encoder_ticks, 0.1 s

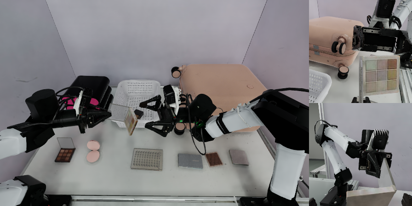R joints 50 109 54 78 -51 18, 199 33 305, -22 94 25, 97 23 0, 91. L joints -23 57 28 21 53 0, 217 166 289, 24 -97 -7, -96 -24 10, 3. Camera -166 0 682, 75 1 -67, 1 -100 0
2616,3290,2663,2938,1463,2257,91,1792,2697,2369,2287,2655,2049,3

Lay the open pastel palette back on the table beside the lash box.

2611,3282,2655,2936,1452,2256,91,1784,2719,2469,1963,2573,2217,0
